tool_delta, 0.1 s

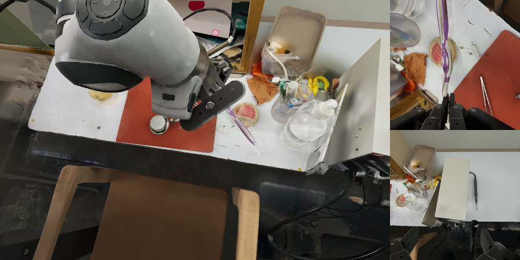R 328 213 17, 8 88 46, 98 2 -19, 89. L -4 486 244, 27 94 20, -83 33 -44, 6. Camera 594, -10 95 29, 99 10 0

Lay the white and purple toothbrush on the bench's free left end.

L484524487497498481495
